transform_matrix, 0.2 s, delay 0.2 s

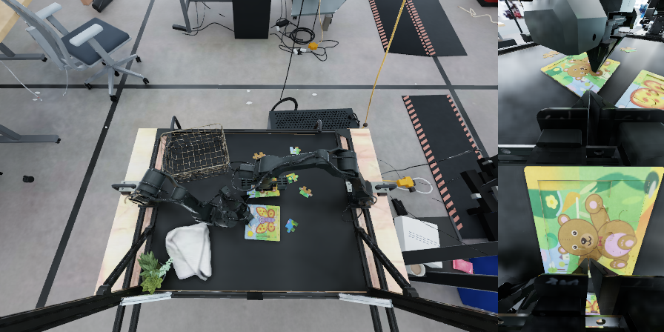R 48 -45 17, 0 2 -100, 5 -100 -2, 3. L 11 25 13, 62 -68 -39, -74 -68 0, 0. Camera -247 14 910, 42 0 -91, 0 -100 0
right matrix: 0.999 0.048 0.000 0.048 0.048 -0.999 0.015 -0.045 0.001 -0.015 -1.000 0.017; gripper: 0.003
left matrix: 0.264 -0.736 0.623 0.011 -0.284 -0.677 -0.679 0.025 0.922 0.002 -0.388 0.013; gripper: 0.000

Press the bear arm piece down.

right matrix: 0.994 -0.108 -0.008 0.064 -0.108 -0.994 0.012 -0.042 -0.009 -0.011 -1.000 0.032; gripper: 0.043
left matrix: 0.264 -0.737 0.622 0.011 -0.285 -0.676 -0.680 0.025 0.921 0.002 -0.389 0.013
